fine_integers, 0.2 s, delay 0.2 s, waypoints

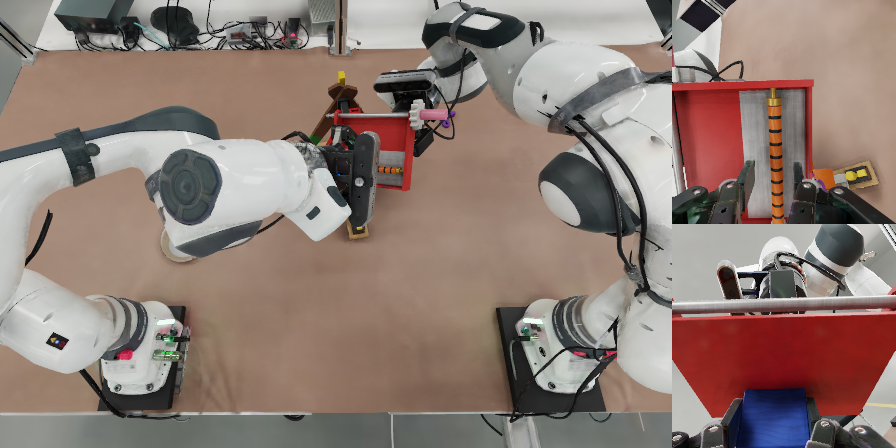R 274 -60 390, -86 46 21, 35 84 -41, 51. L 248 -22 416, 48 -51 -71, -81 4 -58, 32. Camera -53 19 934, 35 1 -94, 0 -100 -1
27402,-6019,39022,-6042,-12150,-514,5052,24756,-2185,41599,-17886,22272,-11694,3247

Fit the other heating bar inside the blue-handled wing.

27190,-5649,39001,-5996,-12154,-454,1080,21794,600,45239,-18035,22276,-11755,3293
